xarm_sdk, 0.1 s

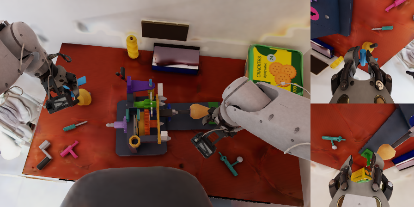R 375 -221 114, 3 6 -100, 77 64 6, 56. L 480 244 154, -10 -30 -95, -28 92 -27, 16. Camera 167 -24 852, 37 0 -93, 0 -100 0
right.set_servo_cartesian([375.3, -221.1, 113.9, 176.6, -1.7, 129.9])
right.set_gripper_position(397)
left.set_servo_cartesian([480.5, 243.9, 154.3, -164.3, -10.5, -165.9])
left.set_gripper_position(116)

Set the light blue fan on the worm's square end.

right.set_servo_cartesian([361.8, -227.5, 107.2, 176.5, -1.0, 135.8])
right.set_gripper_position(346)
left.set_servo_cartesian([478.5, 220.2, 179.8, -161.5, -12.8, -161.5])
left.set_gripper_position(0)
